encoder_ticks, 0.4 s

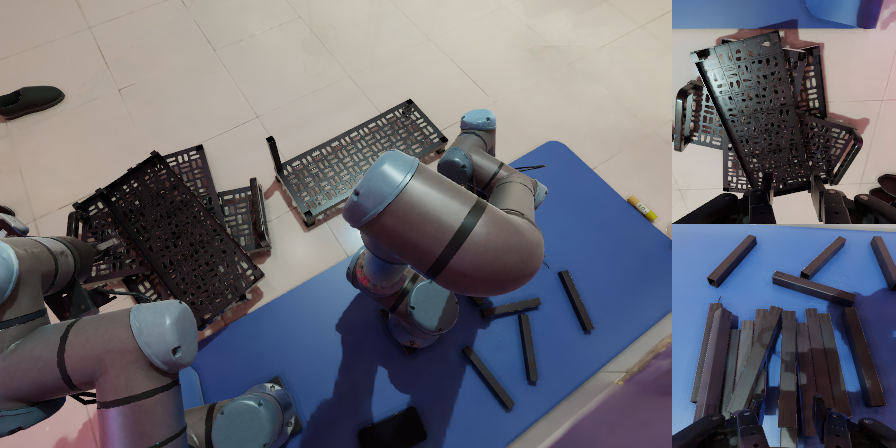R joints 22 -94 133 -117 -118 -66, 129 -529 110, -50 -1 -86, -3 100 0, 45. L joints 71 -126 112 -102 -80 -15, 377 290 421, 45 2 -89, 1 100 3, 36. Camera -2 24 1003, 34 -20 -92, -51 -86 0
2294,981,3559,718,700,1298,45,2857,620,3327,888,1133,1880,36

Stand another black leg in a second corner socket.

2226,1049,3664,500,692,1221,46,2857,620,3327,888,1133,1880,36
